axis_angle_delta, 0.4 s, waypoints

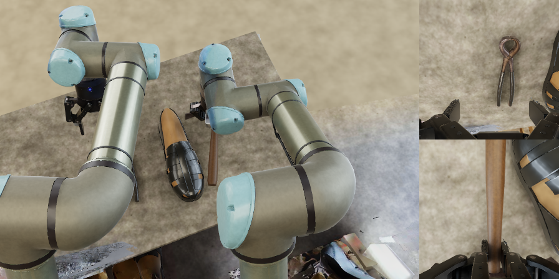R 620 -1 43, 0 0 -100, 8 100 0, 18. L 554 284 152, -41 -5 -91, 13 -99 0, 88. Camera -120 42 1461, 44 -2 -90, -4 -100 0

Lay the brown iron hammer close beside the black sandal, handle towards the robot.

right position: 0.0 0.0 -2.0; rotation: -0.09 -0.97 0.25 0.2; gripper: 0.0
left position: 0.0 0.0 0.0; rotation: 0.01 -0.95 0.31 0.1
